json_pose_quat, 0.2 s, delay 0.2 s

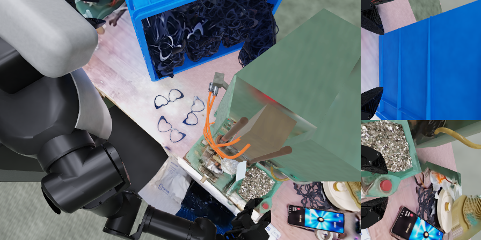R 367 -593 66, 84 -2 -53, -4 -100 -4, 43. L 267 341 254, 79 -21 -58, -26 -97 0, 92. Camera 152 -336 1059, 14 20 -97, 82 -57 0
{"right": {"position": [0.367, -0.593, 0.066], "rotation": [0.006, -0.876, 0.027, -0.482], "gripper": 0.043}, "left": {"position": [0.267, 0.341, 0.254], "rotation": [0.059, 0.882, -0.115, 0.454], "gripper": 0.092}}

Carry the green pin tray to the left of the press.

{"right": {"position": [0.368, -0.593, 0.082], "rotation": [0.004, -0.873, 0.023, -0.488], "gripper": 0.000}}
